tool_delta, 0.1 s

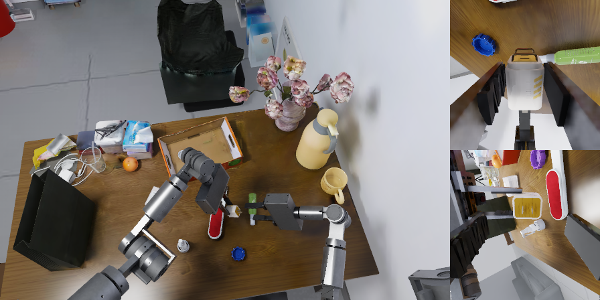R 78 1205 420, -86 47 19, 41 87 -29, 70. L -13 1233 445, 41 87 -29, 30 17 94, 32. Camera 1381, -2 87 49, 100 2 0

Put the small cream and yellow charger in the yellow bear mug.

R500500505500500500499 L500500500500500500489
